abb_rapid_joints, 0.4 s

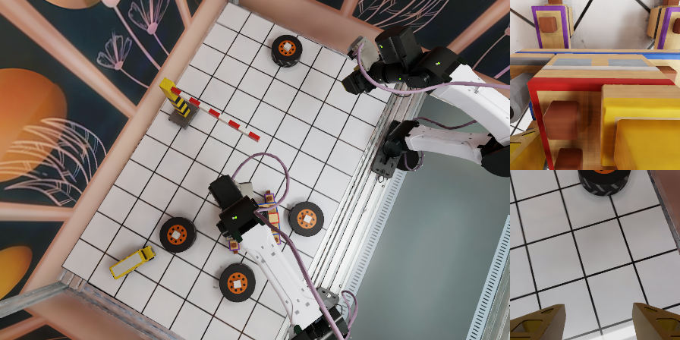R joints -19 54 51 -52 -1 -1, 240 -379 182, 54 -16 -83, -29 -96 0, 47. L joints -29 113 102 -81 0 27, 326 133 140, -2 2 -100, -83 -56 0, 63. Camera 302 123 924, 8 -16 -98, -89 -46 0
T_ROB_R: MoveAbsJ [-18.5,54.5,50.8,-51.5,-1.4,-1.0], vmax, fine, tool0;
T_ROB_R: g_MoveTo 47.4;
T_ROB_L: MoveAbsJ [-28.5,112.8,102.5,-81.0,-0.5,27.4], vmax, fine, tool0;
T_ROB_L: g_MoveTo 63.3;

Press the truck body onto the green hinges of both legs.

T_ROB_R: g_MoveTo 47.3;
T_ROB_L: MoveAbsJ [-28.5,113.3,98.6,-79.6,1.2,27.5], vmax, fine, tool0;
T_ROB_L: g_MoveTo 50.7;
